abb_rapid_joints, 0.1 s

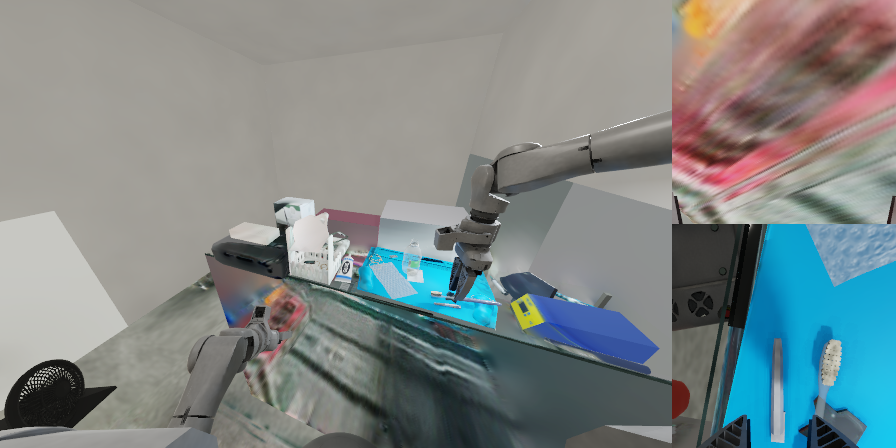R joints 73 -56 -154 -110 42 -39 59, 333 -342 65, 1 0 -100, 99 -17 0, 33. L joints 84 3 -3 -120 -2 66 -2, 391 259 -204, 65 0 -76, 0 -100 0, 119. Base. Camera -111 24 490, 91 0 -41, 0 -100 0
T_ROB_R: MoveAbsJ [73.4,-56.3,-154.5,-110.4,41.8,-39.5,59.1], vmax, fine, tool0;
T_ROB_R: g_MoveTo 32.7;
T_ROB_L: MoveAbsJ [83.8,2.9,-2.9,-120.2,-1.6,65.6,-2.4], vmax, fine, tool0;
T_ROB_L: g_MoveTo 119.2;
Set_base [0.0,0.0,0.0];

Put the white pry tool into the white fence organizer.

T_ROB_R: MoveAbsJ [72.6,-56.0,-154.2,-110.3,42.0,-39.9,58.6], vmax, fine, tool0;
T_ROB_R: g_MoveTo 23.0;
